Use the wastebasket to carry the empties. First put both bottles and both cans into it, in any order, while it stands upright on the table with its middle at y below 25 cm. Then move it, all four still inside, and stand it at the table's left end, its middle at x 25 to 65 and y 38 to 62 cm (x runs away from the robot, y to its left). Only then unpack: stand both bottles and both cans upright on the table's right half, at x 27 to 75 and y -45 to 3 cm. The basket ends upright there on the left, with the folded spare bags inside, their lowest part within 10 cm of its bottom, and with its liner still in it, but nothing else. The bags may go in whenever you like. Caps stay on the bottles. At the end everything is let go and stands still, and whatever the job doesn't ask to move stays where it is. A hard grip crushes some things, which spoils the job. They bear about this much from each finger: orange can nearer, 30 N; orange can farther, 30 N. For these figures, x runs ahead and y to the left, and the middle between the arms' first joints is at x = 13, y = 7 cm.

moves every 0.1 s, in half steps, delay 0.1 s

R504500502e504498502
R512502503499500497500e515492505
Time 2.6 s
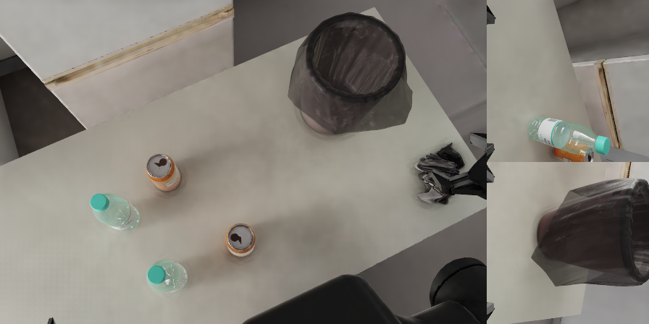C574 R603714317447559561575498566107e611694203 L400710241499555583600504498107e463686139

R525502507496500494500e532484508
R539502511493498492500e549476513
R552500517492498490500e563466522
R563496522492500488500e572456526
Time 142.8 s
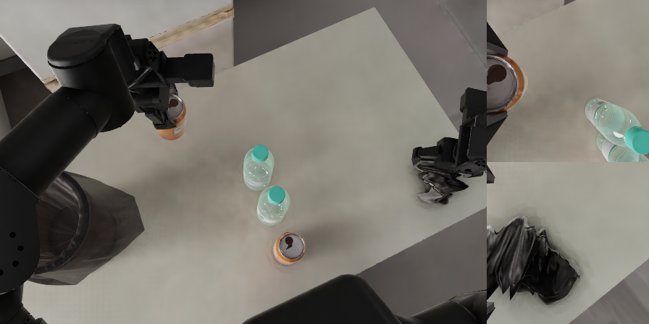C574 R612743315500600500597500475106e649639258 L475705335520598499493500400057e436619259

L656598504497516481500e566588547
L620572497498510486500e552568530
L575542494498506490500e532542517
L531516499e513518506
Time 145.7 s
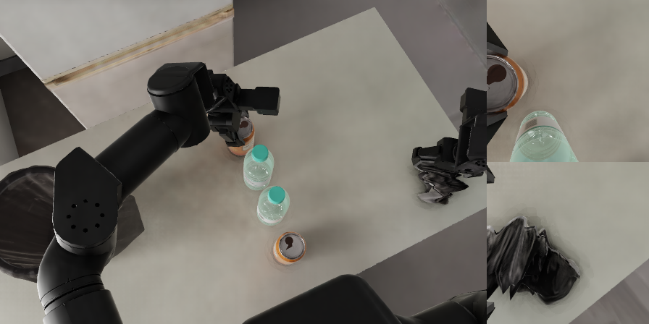C574 R612743315500600500597500475106e649639258 L500732335530595495485499401057e447648267

hold
hold
hold
L502500501500500500521
L502500501500500500521
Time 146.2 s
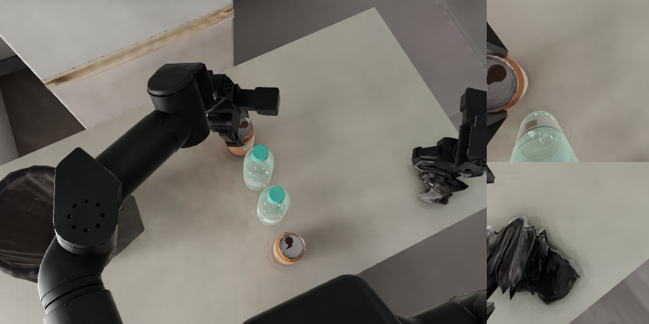C574 R612743315500600500597500475106e649639258 L500733335530595495485499401060e447649267

L500500500500500500516
hold
hold
hold
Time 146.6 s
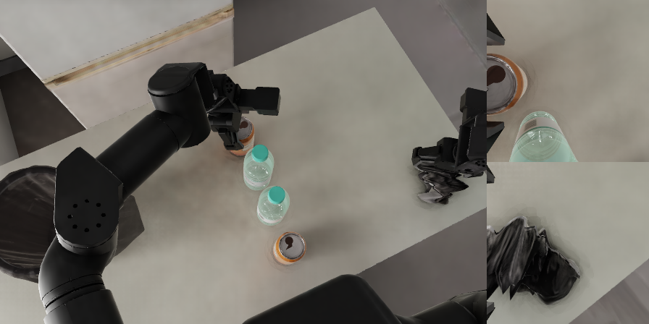C574 R612743315500600500597500475106e649639258 L500732335530595495485499401077e447648267

hold
L500470500
L500442500
L500406504
L499390502500496500500
L502394501496482500500
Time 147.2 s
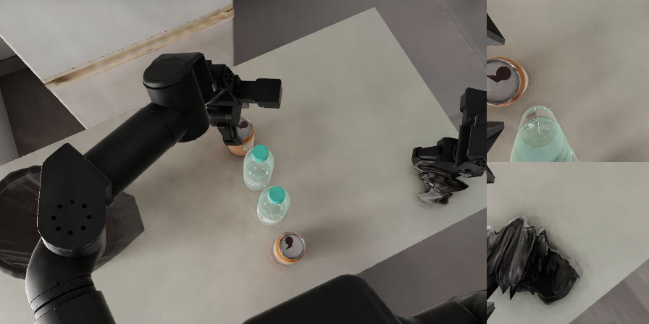C574 R612743315500600500597500475106e649639258 L500720335530595494486498401077e445642266

L503408499491470500500
L504424495489468500500e498470499
L502430495487468499500e503476499
L505434494486466496500
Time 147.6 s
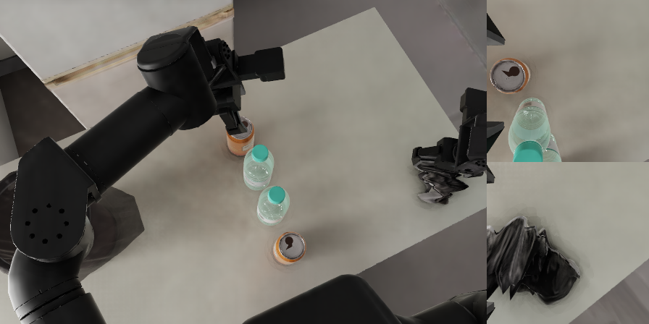C574 R612743315500600500597500475106e649639258 L500703334531595494506491401077e443633266

L506434496488466497500
L508434497491466496500
L506434496489466495500
L504434495490466493500
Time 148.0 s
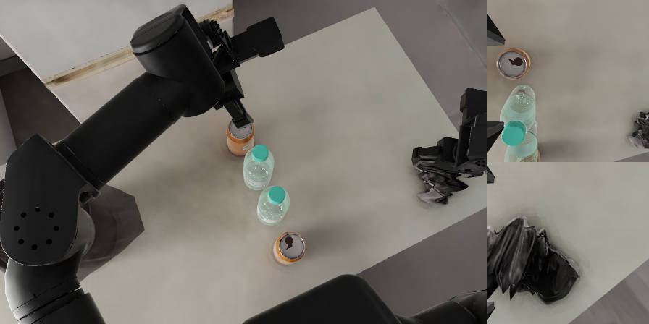C574 R612743315500600500597500475106e649639258 L501691333535593493530481407077e444628266

L505434498490466493500
L506434496491468491500
L506434496492466490500
L506434496492466490500
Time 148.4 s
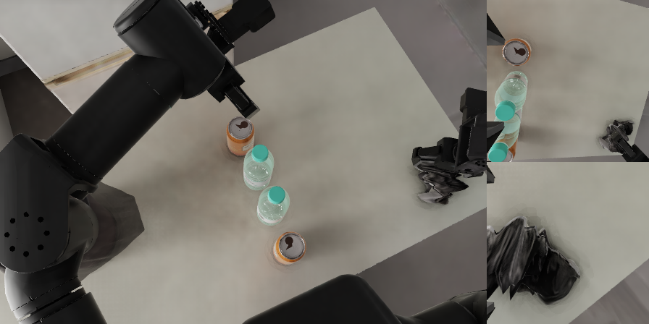C574 R612743315500600500597500475106e649639258 L501679332541591496551473419077e446623266

L506434496492466490500
L509434495492468488500e507468494
L510434493491466485500e502448486
L496432498494464489500
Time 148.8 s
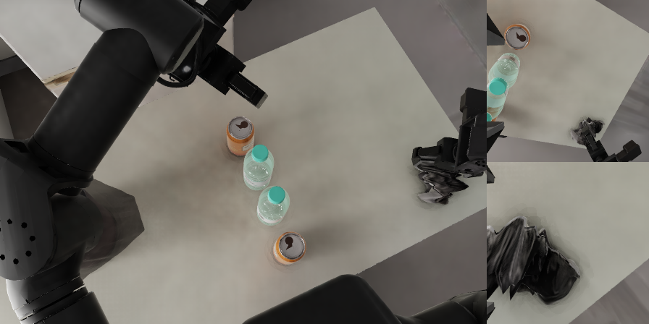C574 R612743315500600500597500475106e649639258 L504665330550586501567461437077e447619265

L491432500495462491500
L494434499496464489500
L495436498495464487500
L490458502497474492500e472460470
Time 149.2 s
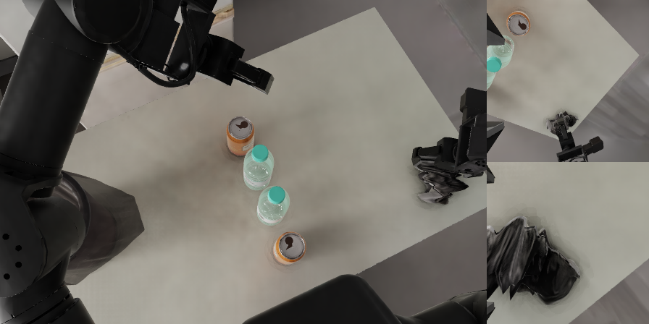C574 R612743315500600500597500475106e649639258 L504654329555583509575455452077e445612262

L486484502498486499500e485470480
L489500500
L496502498
hold
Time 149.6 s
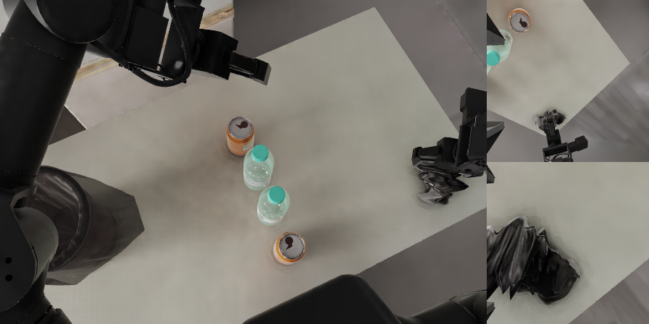C574 R612743315500600500597500475106e649639258 L503651329556582513578453460077e442608259

hold
R502508501500498500500
R504516500500496500500
R505518498
R503518497498496499500
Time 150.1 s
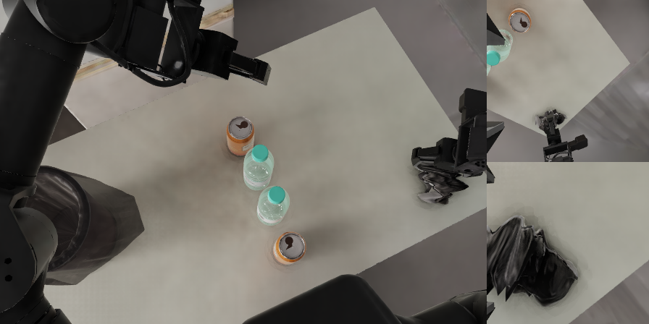C574 R612744315500600501597500476106e649640259 L503650329556582513578453460077e442608259

R503518499
R503518499500496500500
R504516500
R503516499
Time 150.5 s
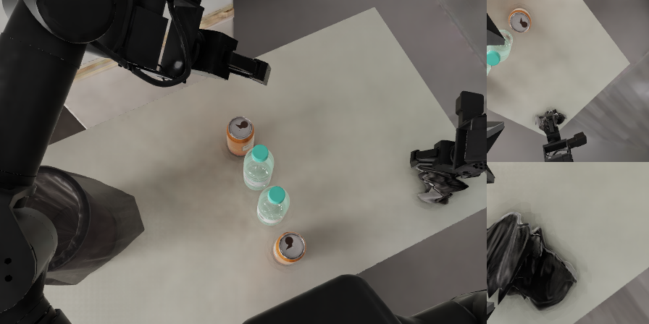C574 R613748315500600501598500479106e648640261 L503650329556582513578453460077e442608259

R503514499
R503514499
R503512499
R501512498
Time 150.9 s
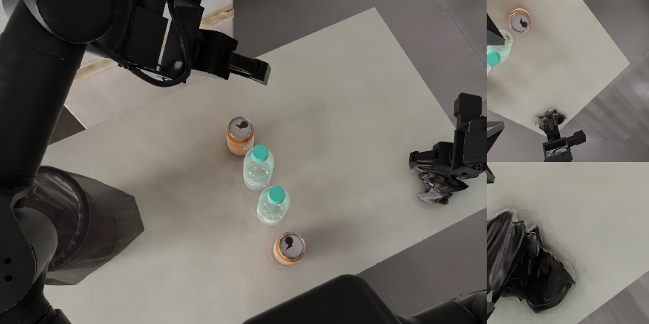C574 R613750315500600501598500479106e648640262 L503650329556582513578453460077e442608259

R501510498
R503510499
R503510499
R503510499
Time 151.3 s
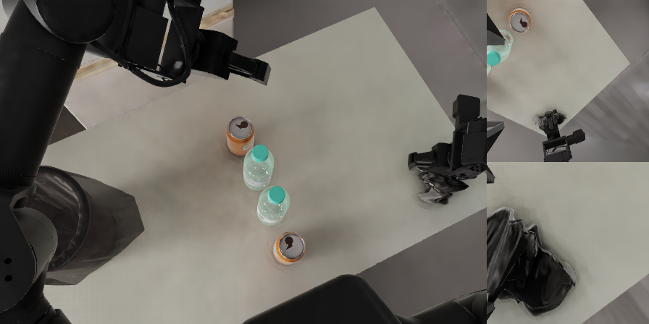C574 R613752315500600501598500479106e648640263 L503650329556582513578453460077e442608259

R500510500
R502510501500498500500
R503510499
R503510497
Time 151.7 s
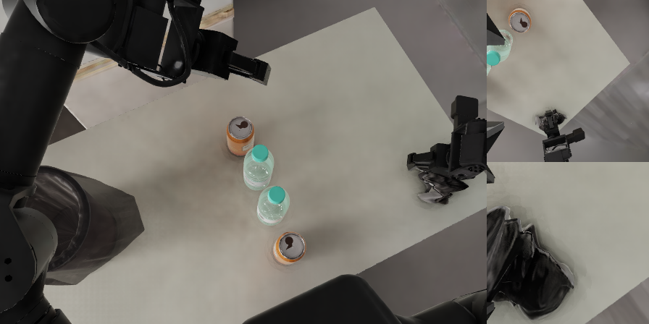C574 R613753315500600501598500480106e647641265 L503650329556582513578453460077e442608259

R501510498
R500510500
R501506498
hold
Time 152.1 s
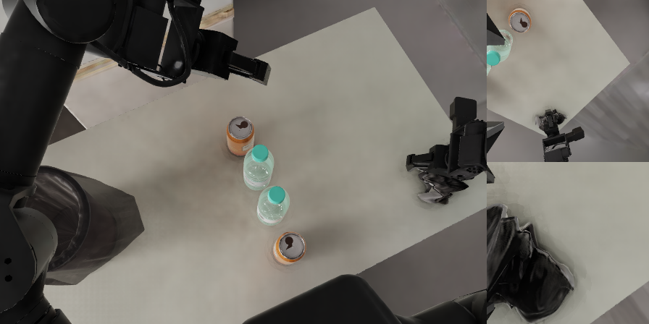C574 R613755315500600501598500480106e647641265 L503650329556582513578453460077e442608259

hold
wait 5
R500500500500500500460
R500500500500500500460
R500500500500500500460
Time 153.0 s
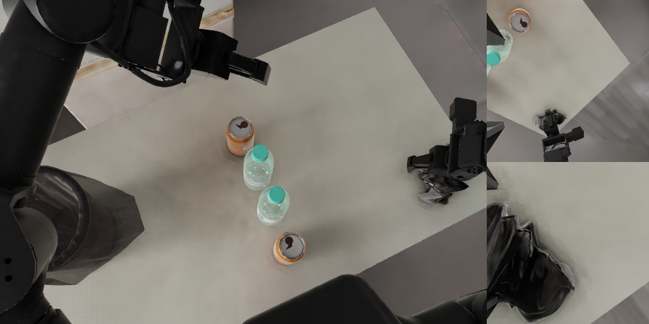C574 R613755315500600501598500480089e647641266 L503650329556582513578453460077e442608259

R500500500500500500460
R502500501498500499460
R502500501498500499460
R502500501500500500460
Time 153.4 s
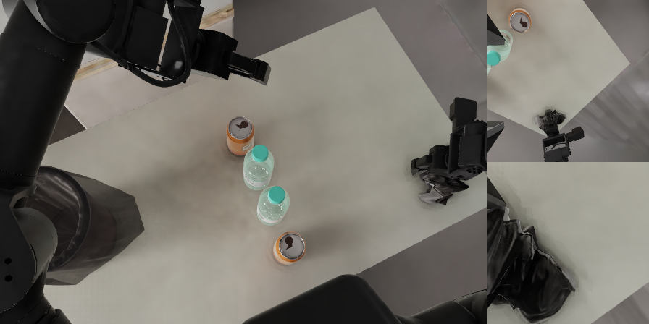C574 R613755315500600500598500480069e647641265 L503650329556582513578453460077e442608259

R493474501503494497490
R486446502504490495490
R460440511509478495490
R447450516514470493490
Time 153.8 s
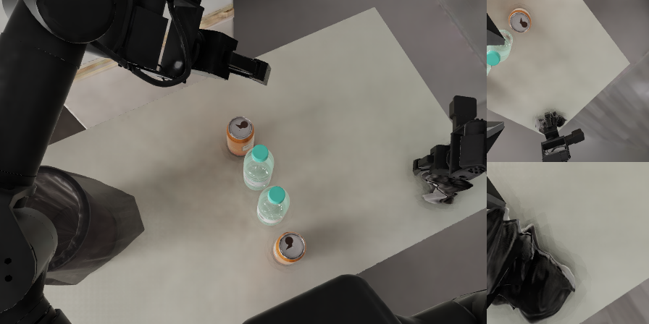C574 R611748315504600503599496487069e648640263 L503650329556582513578453460077e442608259

R440458510517468492490
R441460509517468492490
R441462509519468493490
R441462509518466495490
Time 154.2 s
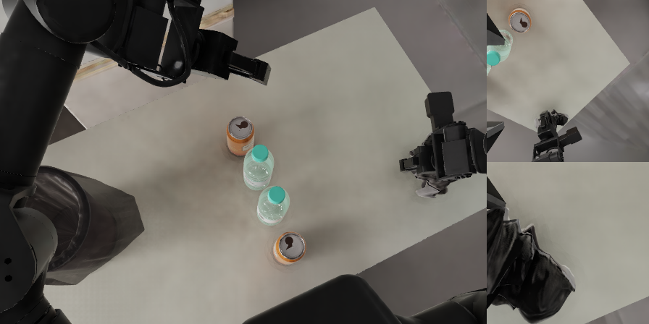C574 R602741316509599515599490507069e648640262 L503650329556582513578453460077e442608259

R439460508518466495490
R440460510518468495490
R439460510519468497490
R439460508519466497490
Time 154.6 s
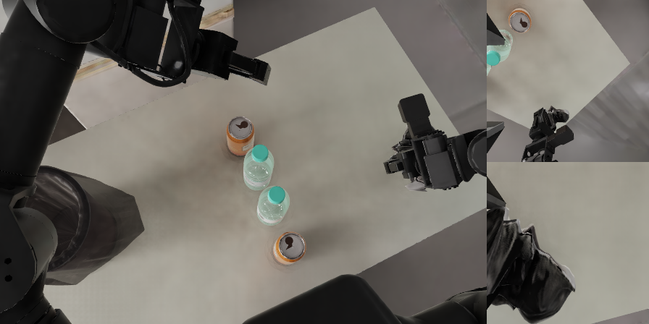C574 R591734318508595529595484527069e647640264 L503650329556582513578453460077e442608259

R439460508520466500490
R439460510520468500490
R438460507519468502490
R438458507521466503490
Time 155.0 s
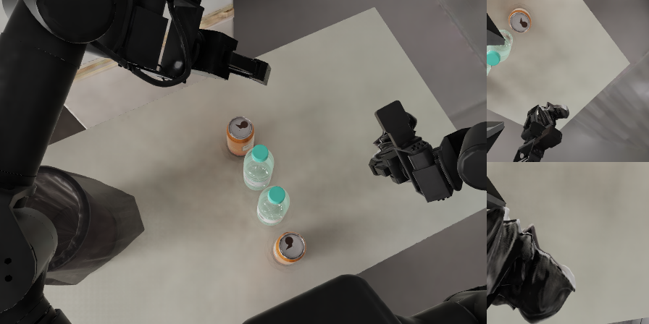C574 R580727319501590543586478546069e647639265 L503650329556582513578453460077e442608259

R438458507520468505490
R438458507519468506490
R438458507519468506490
R438458505519468506490
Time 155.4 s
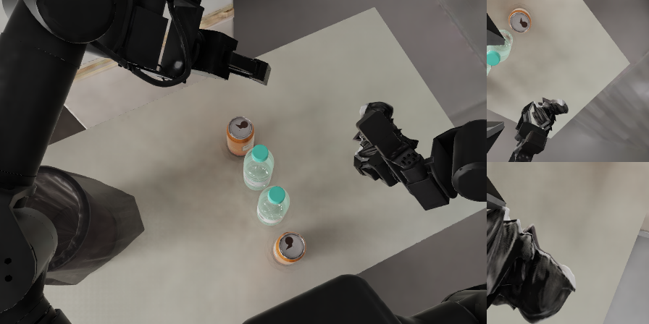C574 R566718321485582555573472562069e646639267 L503650329556582513578453460077e442608259

R436458506518468508490
R436456506517468510490
R436456506517468512490
R438456505516468514490
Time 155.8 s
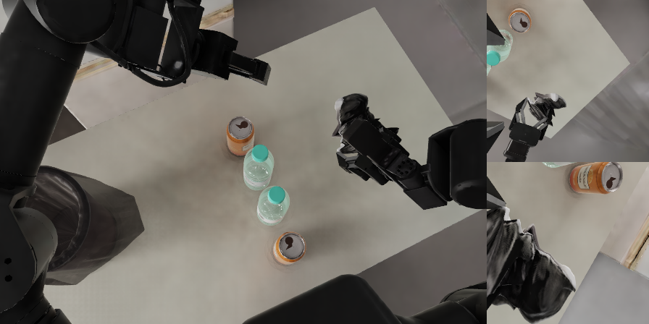C574 R555711322469574559561468572069e646639267 L503650329556582513578453460077e442608259

R438456505515470516490
R438456505513470515490
R438456507512470517490
R437454509511470518490
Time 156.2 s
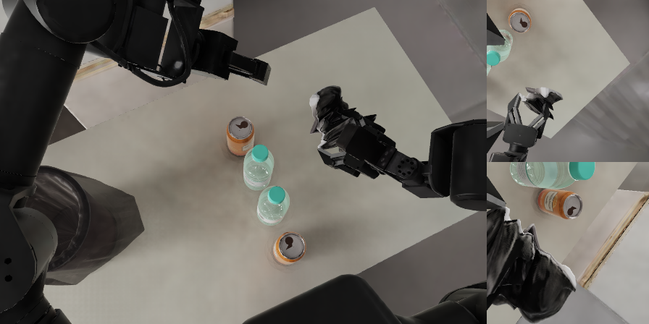C574 R540701323445562556545466582069e646639267 L503650329556582513578453460077e442608259

R438456507510470518490
R438456507508470517490
R430442506505474518490
R425428506505476518490
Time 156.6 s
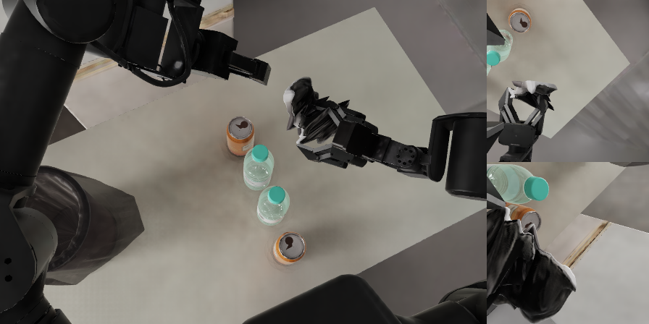C574 R527692324427551545532467589069e644638271 L503650329556582513578453460077e442608259

R424414499504484511490
R433410494503494503490
R441412491505496502490
R449424490504496502490
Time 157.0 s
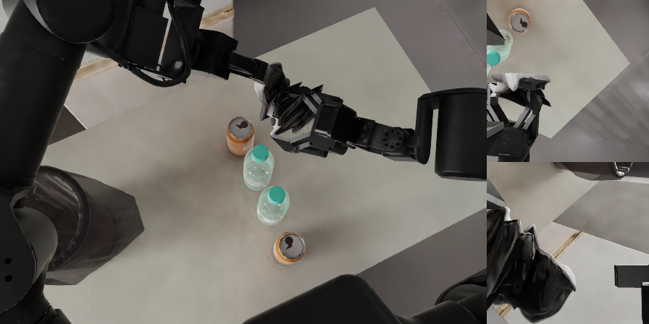C574 R515678323422548540528468591069e639635280 L503650329556582513578453460077e442608259

R461440494
R467444496
R469450497
R469450497
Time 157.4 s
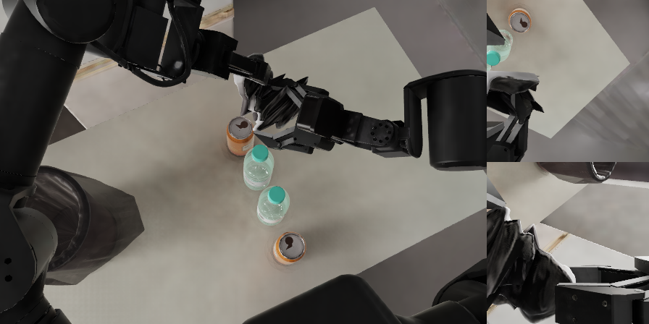C574 R507666321421547539527468591069e634630287 L503650329556582513578453460077e442608259

R481468498
R493486501
hold
hold
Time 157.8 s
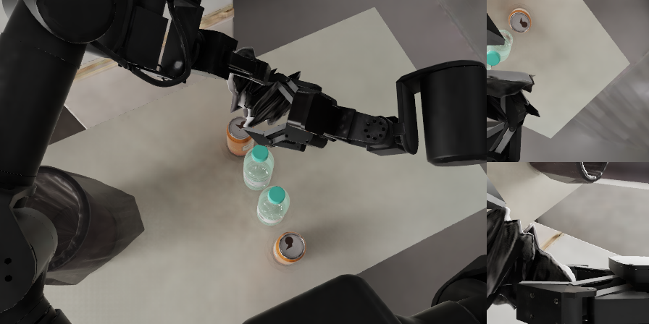C574 R504662320421547540526468591069e631628289 L503650329556582513578453460077e442608259

L500500500500500500460
L500500500500500500460
L500500500500500500460
L500500500500500500460
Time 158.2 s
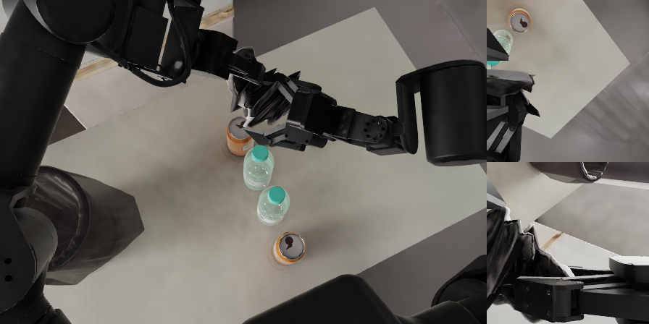C574 R504662320421547540526467591069e631628289 L503650329556582513578453460037e442608259

L500500500500500500463
L500500500500500500477
L503500499500500500489
L503500499500500500489
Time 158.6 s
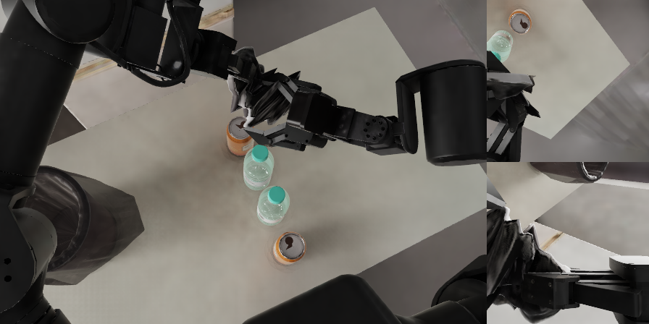C574 R504662320421547540526467591069e631628289 L502650329556582514579453460012e442608259

L503500499500500500489
hold
hold
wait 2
R500498500502500501531
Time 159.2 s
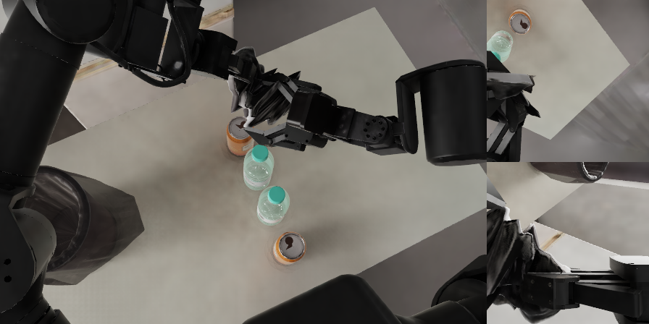C574 R504662320421547540526467591069e631628289 L502651329556582514579453460012e442608259

R500498500502500501531
R500500500500500500527
R501504498498500499510
hold
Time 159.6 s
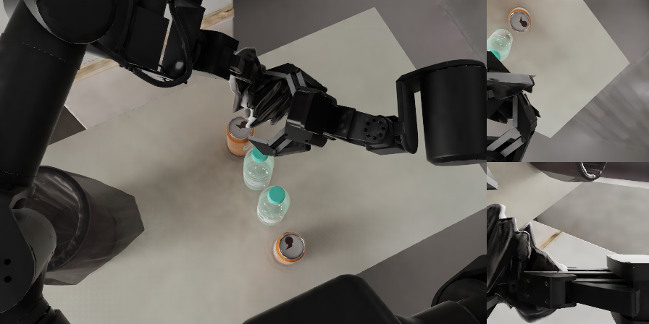C574 R504661321421546540527467591100e631628289 L503650329556582513578453460012e442608259

hold
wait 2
R520486489
R538470478
R556448468
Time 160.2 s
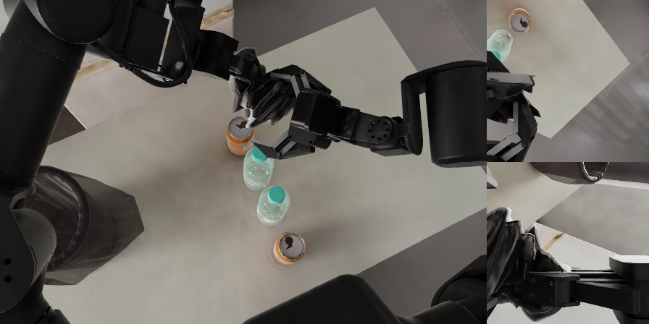C574 R507660319421547540526468591100e633628287 L503650329556582513578453460012e442608259

R566438462
R573432460
R573430460
R543454478
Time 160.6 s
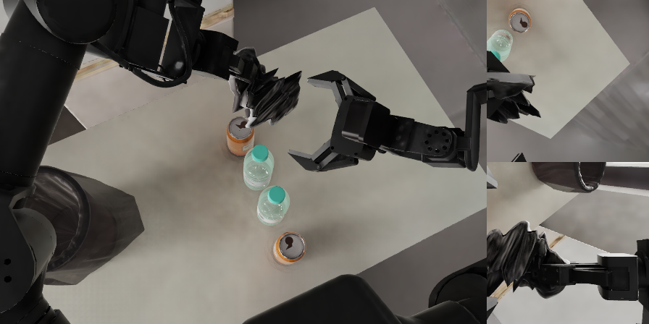C574 R520650311421548539526469591100e643630274 L503650329556582514579453460012e442608259

R513478495
hold
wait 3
L491502500499500502490e500498500
L468510499499498508490e496490494
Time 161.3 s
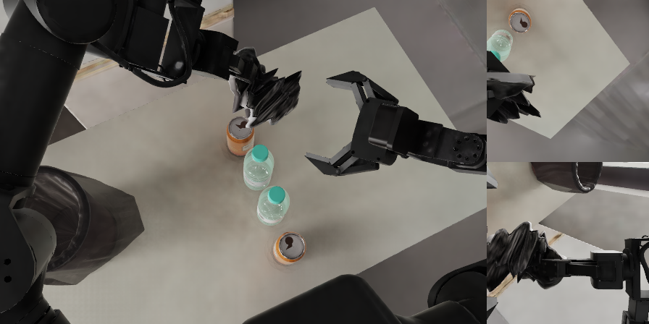C574 R524646309421547540527467591100e645632269 L502651329556582513579453460011e441607258

L436518495499494517490e489478482
L399524492499492526490e480466471
L367526484496488533490e477458463
L339522473494482537490e473452453
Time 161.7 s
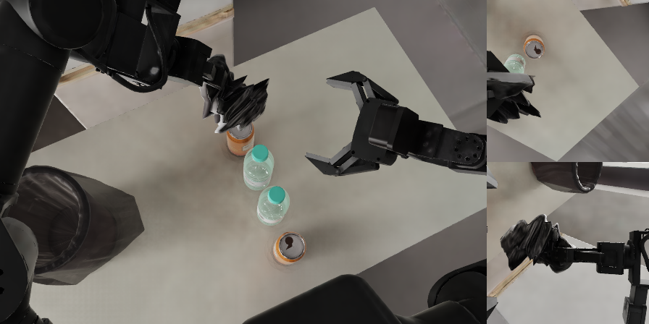C574 R524646309421547540527467591100e645632269 L487655328543589514586464464011e439603255

L318516460493478536490e468450444
L302508444489476534490e468450435
L299500425486474531490e469452431
L306492410486470527490e469456427
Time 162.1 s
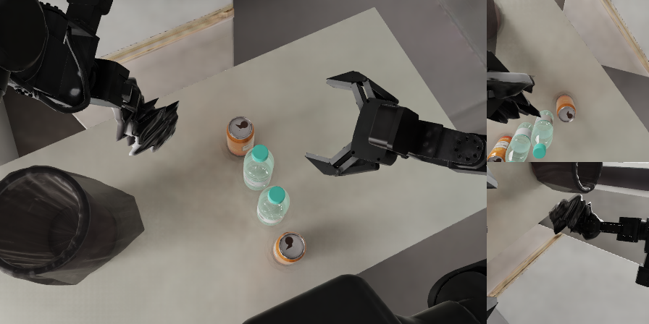C574 R524646309421547540527467591100e645632269 L451658319518598512596485479011e433594244

L320490397487468520490e470460425
L342490392486470516490e474466427
L368490394488472512490e477474435
L398492406490476507490e482482443
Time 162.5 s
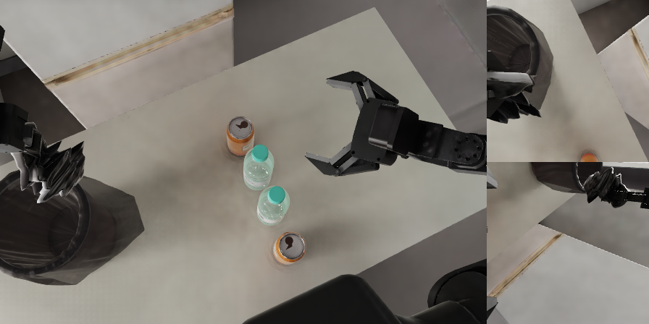C574 R524646309421547540527467591100e645632269 L413657296502600503600498502011e428586230

L428496426492482503490e487488457
L459498455496490500490e494494475
L486500483e496498489
L497500497
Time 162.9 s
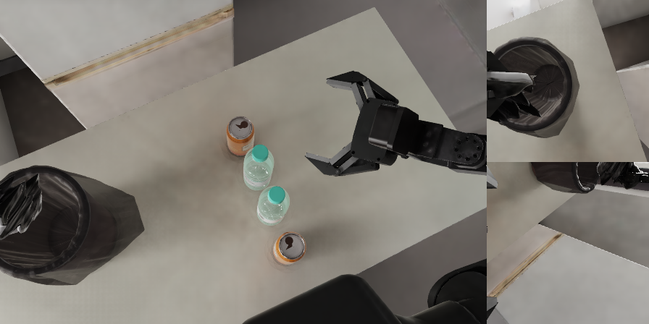C574 R524646309421547540527467591100e645632269 L403656286500600500599500511011e426584223

hold
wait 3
L503512499
L503524499
L499530497
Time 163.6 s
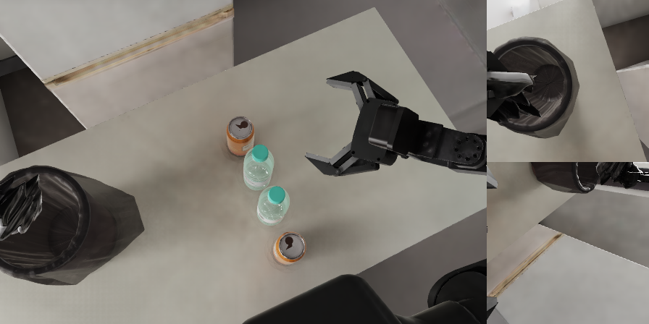C574 R524646309421547540527467591100e645632269 L404657286500600500599499511011e426584223

L496530498e520486505
L498524499e527480508
L494520493
L495526496
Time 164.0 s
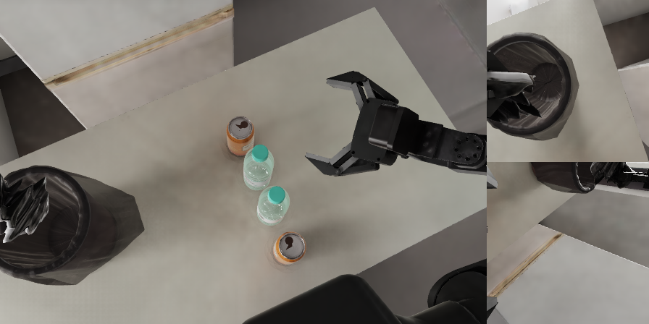C574 R524646309421547540527467591100e645632269 L404663287501600500599499511011e428583223

L499530497
L499532497e509496509
L499532497e511496509
L498530495
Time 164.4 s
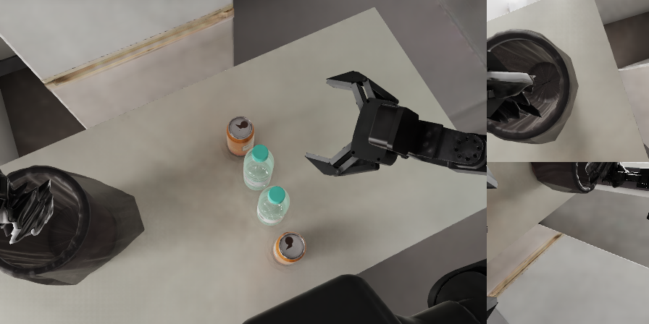C574 R524646309421547540527467591100e645632269 L404668287501600501599499511011e428583224

L499528497
L501530498
L499532497
L499532497
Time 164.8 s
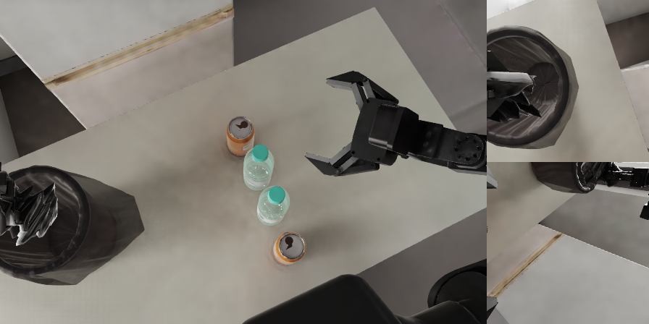C574 R524646309421547540527467591100e645632269 L403674287500600501599500511011e428583225

L499532497
L499532497
L500532496
L502532496
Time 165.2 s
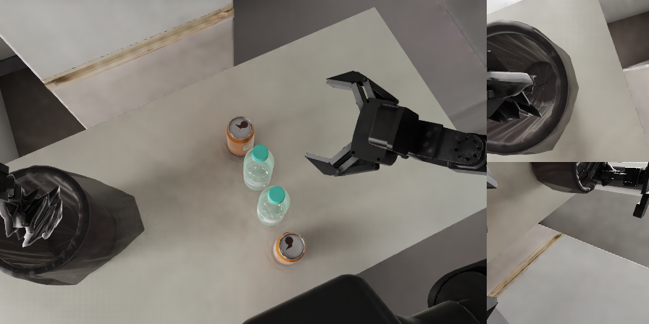C574 R524646309421547540527467591100e645632269 L403680287500600501599500511011e426585226

L501532498
L499534497
L499534497
L502534496
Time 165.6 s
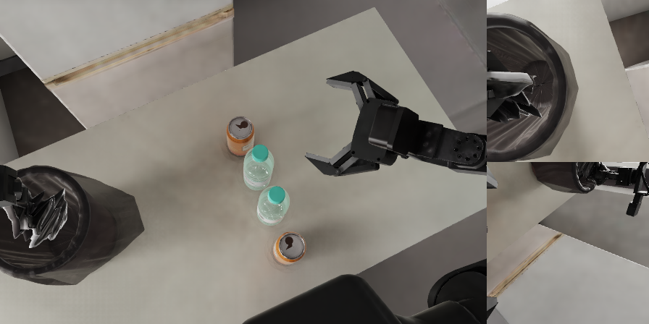C574 R524646309421547540527467591100e645632269 L403686287500600501599500511011e425587227

L501532498
L499532497
L499532497
L500534496
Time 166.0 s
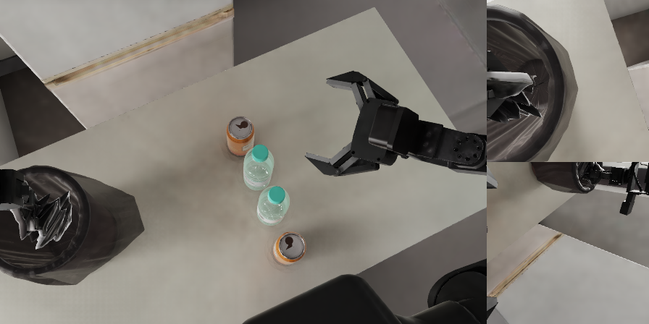C574 R524646309421547540527467591100e645632269 L403692287500600501599500511011e423589228

L502534496
L502532496
L501532498
L499532497
